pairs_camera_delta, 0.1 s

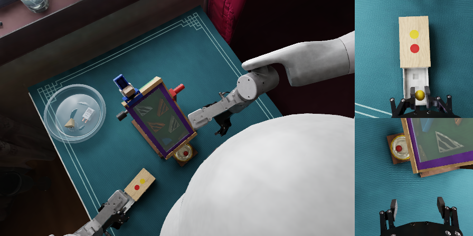R 114 12 797, -30 38 87, -50 -84 20, 70. L -191 302 814, 30 -10 95, 77 62 -18, 16. Camera 916, 0 -26 -97

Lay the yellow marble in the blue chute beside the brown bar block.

R: rotation rx=+0.0 ry=+0.0 rz=+0.1 grip=+1 | L: position x=-3 y=-11 z=-18 rotation rx=+0.9 ry=-0.6 rz=-0.3 grip=-8
